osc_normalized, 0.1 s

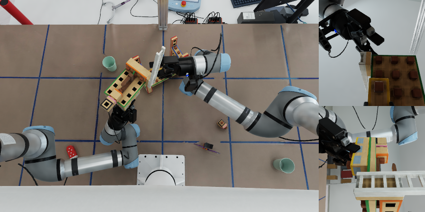R 452 45 437, -16 98 14, 3 -14 99, 79. L 343 124 400, 45 -48 76, 61 78 13, 32. Camera 143 -10 1103, 24 2 -97, 1 -100 -2

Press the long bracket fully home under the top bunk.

[-0.005, 0.038, 0.008, 0.000, 0.000, 0.000, -0.81, 0.000, 0.000, 0.000, 0.000, 0.000, 0.000, 1.00]
